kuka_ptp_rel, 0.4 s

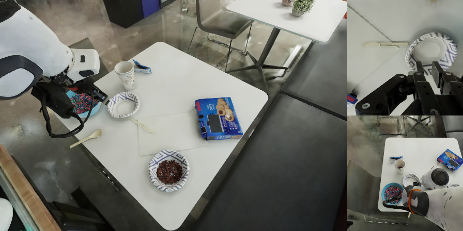R joints 12 0 -5 -160 13 177 -11, 449 35 190, 27 5 -96, -8 100 3, 20. Camera 313 -405 650, 43 37 -82, 64 -77 -1

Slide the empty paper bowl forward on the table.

PTP_REL {A1 -3.25, A2 9.89, A3 6.50, A4 5.08, A5 2.50, A6 7.34, A7 -0.82}
